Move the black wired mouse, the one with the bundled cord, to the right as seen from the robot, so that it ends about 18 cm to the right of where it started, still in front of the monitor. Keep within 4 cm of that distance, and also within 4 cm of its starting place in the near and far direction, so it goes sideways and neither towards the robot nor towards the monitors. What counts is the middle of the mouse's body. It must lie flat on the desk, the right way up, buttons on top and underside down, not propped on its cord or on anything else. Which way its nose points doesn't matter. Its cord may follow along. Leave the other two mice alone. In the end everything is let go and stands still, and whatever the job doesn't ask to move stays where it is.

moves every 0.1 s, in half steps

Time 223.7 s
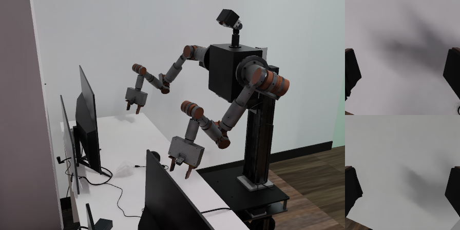C520 R429687795474596491416482551072e484661852 L505685579473596489417483553072e560667631

R500502487498498499500e499500496
R509514458492490493500e497502486
R512520413484480490500e492504468
R521522371479472488500e488504451
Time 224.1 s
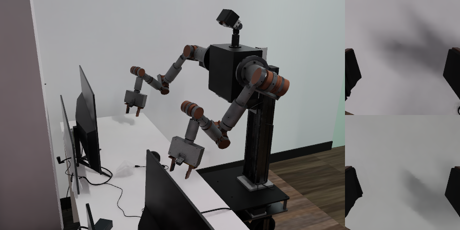C520 R430689781479596480410489543072e483662847 L505685579473596489417483553072e560667631

R531520335471466485500e482502436
R546514306467462484500e478498424
R564506287466458483500e475490415
R579498280465456485500e472482407
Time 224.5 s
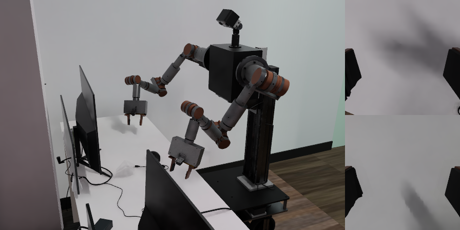C520 R439691739498589454401506515072e478660830 L505685579473596489417483553072e560667631

R591490282469458487500e471474403
R600484292472462488500e471466398
R600484309475466493500e474458401
R594488332480470497500e476452406
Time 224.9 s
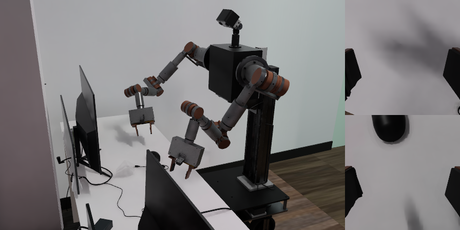C520 R457688699516578439401512489072e472654812 L505685579473596489417483553072e560667631

R584494356485474501500e479446412
R567498379488480504500e482444419
R548504402493484508500e485446429
R530508422496488511500e490450439
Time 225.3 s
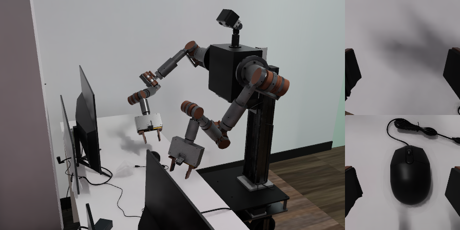C520 R471687670523572435404505472072e468641794 L505685579473596489417483553072e560667631

R517506440496494511500e493458453
R507506462497496508500e496470469
R504508482e498482482
R504506495e500494494
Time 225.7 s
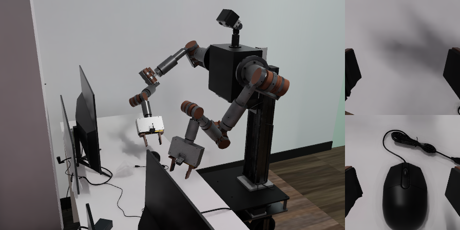C520 R472688663521572434405499469072e467635787 L505685579473596489417483553072e560667631

R502506501
R503506503
R503506503
R503506503
R503506503
R501504503
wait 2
R502506494499500502500
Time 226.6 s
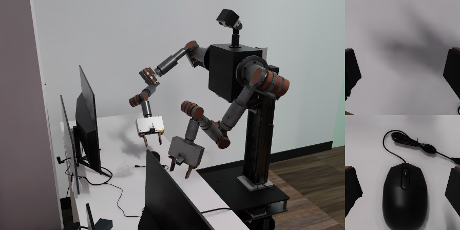C520 R472688662521572434405499469072e467635787 L505685579473596489417483553072e560667631

R504512489
R507514487
R506512489500502500500
R504510489
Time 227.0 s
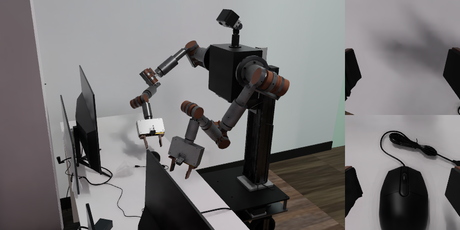C520 R472690660520572434405498470072e469635785 L505685579473596489417483553072e560667631

R504512489
R507514487500502500500
R506512489
R503512491
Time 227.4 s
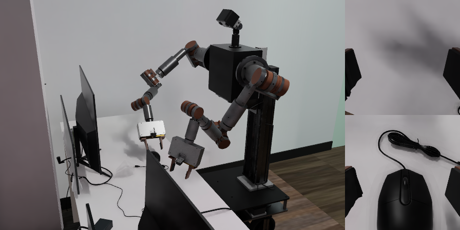C520 R473692658519572433404498471072e471636783 L505685579473596489417483553072e560667631

R503514491
R504514489
R503510492
R505510493500502500500
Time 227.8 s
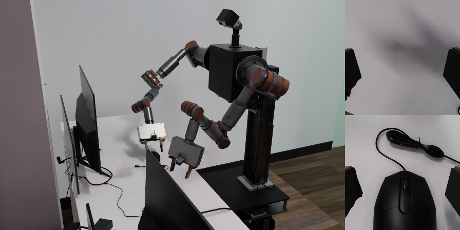C520 R474695655519572433404498471072e473637780 L505685579473596489417483553072e560667631

R503514491
R503516491
R504510495
R503508497
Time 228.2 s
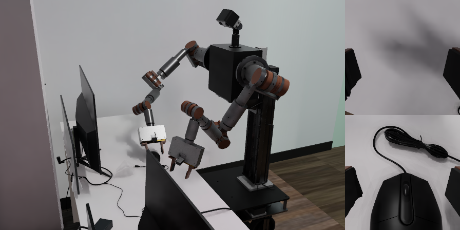C520 R474698654518572433404498471072e475637778 L505685579473596489417483553072e560667631

R501510496
R502512494
R502510494
R501506498
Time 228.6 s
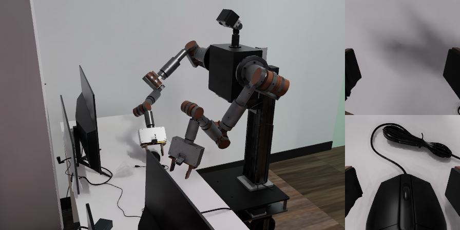C520 R475700653518572433404498471072e476638777 L505685579473596489417483553072e560667631

R501508498
R501508498
R501508498
R501508498
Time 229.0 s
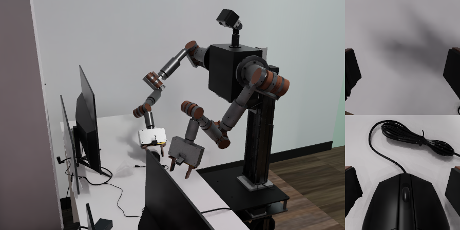C520 R475701653518572433404498471072e477638776 L505685579473596489417483553072e560667631

R500508500
R500506500
R500504500
R500504500
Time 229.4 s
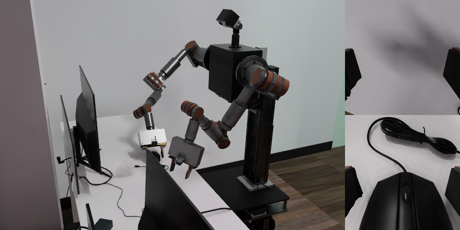C520 R475702653518572433404498471072e477639776 L505685579473596489417483553072e560667631

R500504500
R500504500
R502506501
R502506501
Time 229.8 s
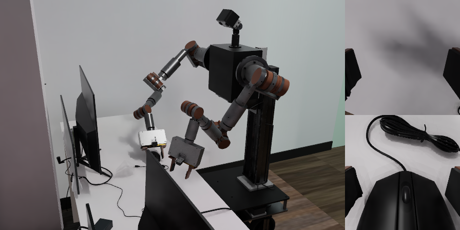C520 R475704653518572433404498471072e478639776 L505685579473596489417483553072e560667631

R500504500
R500504500
R500506500
R500506500
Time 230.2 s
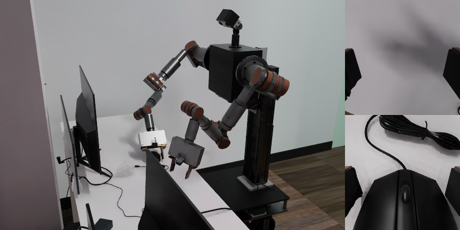C520 R475705653518572433404498471072e478639776 L505685579473596489417483553072e560667631

R500504500
hold
hold
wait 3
R500500500500502500495
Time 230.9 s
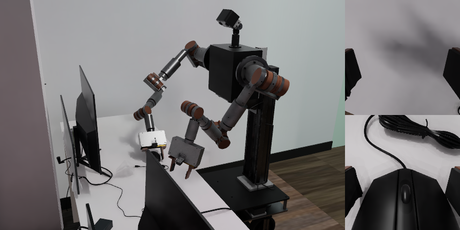C520 R475705653518572433404498472071e478640776 L505685579473596489417483553072e560667631

R500500500500502500495
R500502500500500500491
R500500500500500500491
R501500498500500500491
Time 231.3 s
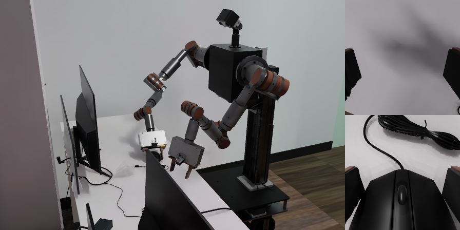C520 R475705652518572433404498472066e478640776 L505685579473596489417483553072e560667631

R500500500500500500495
R500500500500500500495
R498486506500500500495
R497472509500500500506
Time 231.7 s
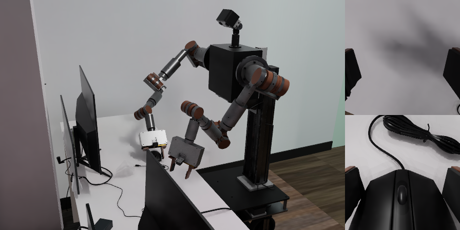C520 R476703653519572433404499472067e478640777 L505685579473596489417483553072e560667631

R490464522
R486460533
R490476522
R494494506
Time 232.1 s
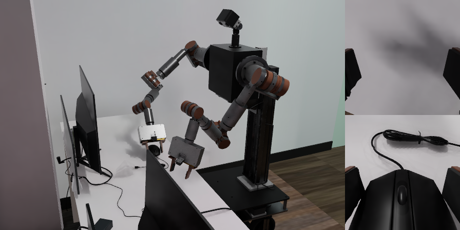C520 R474698658518572433404498472067e473639783 L505685579473596489417483553072e560667631

hold
hold
hold
hold
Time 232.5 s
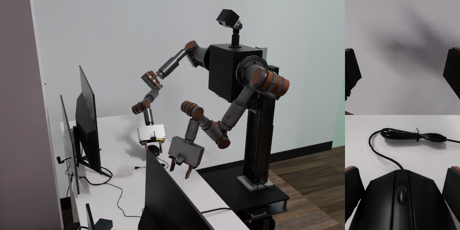C520 R473698658518572433404499472067e472639784 L505685579473596489417483553072e560667631

R489504519e493508521
R466516571499500497500e479526571
R440528632e469540629
R433534669e471540659
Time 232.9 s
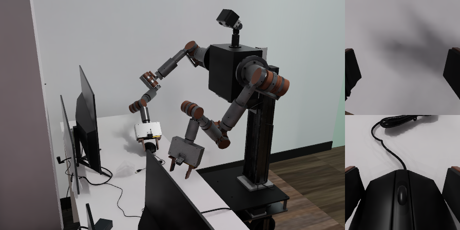C520 R466700675519571432404499471067e468643799 L505685579473596489417483553072e560667631

R446524661502500501500e480528652
R468516612e491514603
R488508547e497504544
R499502510
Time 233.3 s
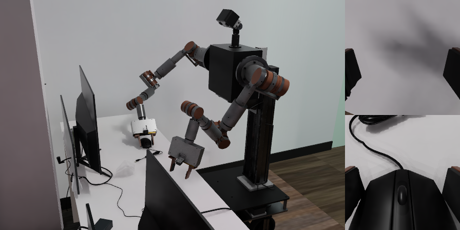C520 R460704695519572434404499472067e466647818 L505685579473596489417483553072e560667631

hold
hold
hold
R500502500501500503500
R500504500
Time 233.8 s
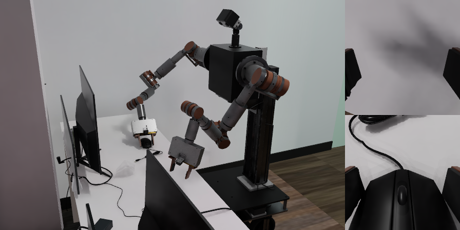C520 R460704695519573434404499471067e466647818 L505685579473596489417483553072e560667631

R500504500
R500504500
R500506500
R500506500
R500504500
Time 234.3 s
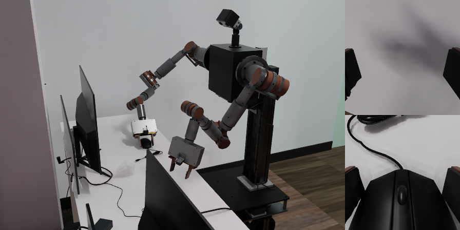C520 R460704695518572434404498471067e466647818 L505685579473596489417483553072e560667631

R500504500
R500504500
R500506500
R500506500
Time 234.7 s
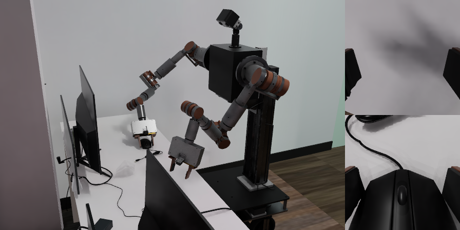C520 R460705695518572434404498471067e466647818 L505685579473596489417483553072e560667631

R500506500
R498504499
R500506500
R499506502
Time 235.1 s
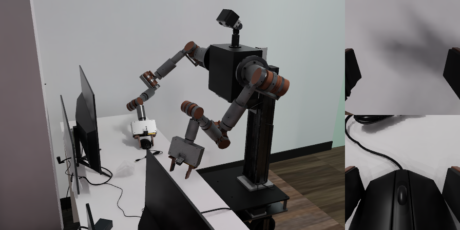C520 R460705694518572433404498472067e466647818 L505685579473596489417483553072e560667631

R500500500
R500500500
hold
hold
R499502502500500500514
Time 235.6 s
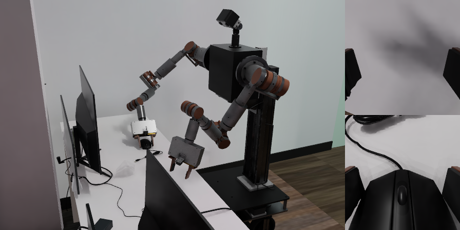C520 R460705694518572433404498472068e466647818 L505685579473596489417483553072e560667631

R500502500500500500506
hold
hold
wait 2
R498484499
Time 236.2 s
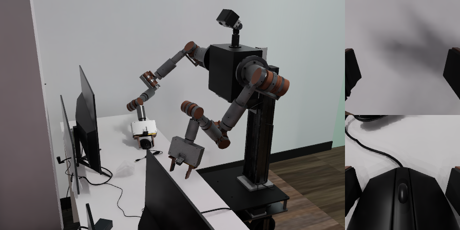C520 R460706694518572433404498471072e467648818 L505685579473596489417483553072e560667631

R494470498
R496452505
R495436509
R489424526
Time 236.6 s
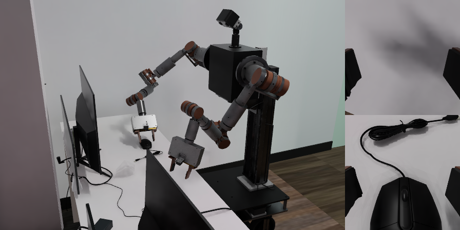C520 R461697695519572434404499471072e464644819 L505685579473596489417483553072e560667631

R485418541
R485452529
R493488508
hold
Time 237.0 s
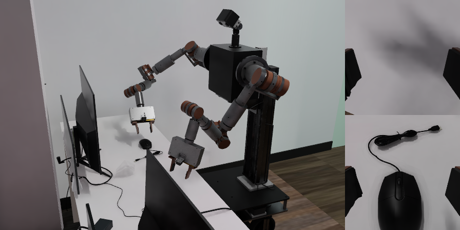C520 R457686701518572433404498472072e460639825 L505685579473596489417483553072e560667631

hold
hold
hold
hold
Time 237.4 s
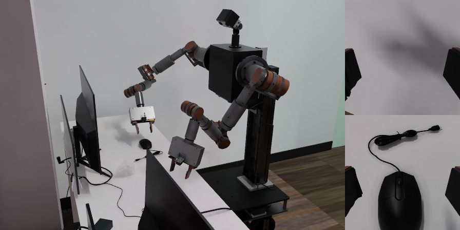C520 R457686701518572433404498472072e460639825 L505685579473596489417483553072e560667631

hold
hold
hold
hold
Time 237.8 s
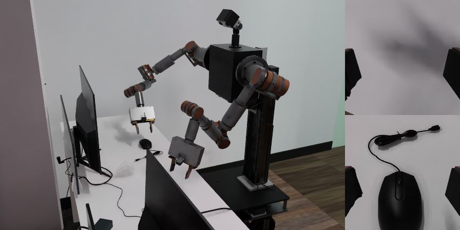C520 R457686701518572433404498472072e460639825 L505685579473596489417483553072e560667631

hold
hold
hold
hold
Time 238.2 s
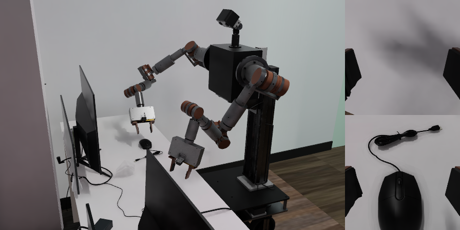C520 R457686701518572433404498472072e460639825 L505685579473596489417483553072e560667631

done
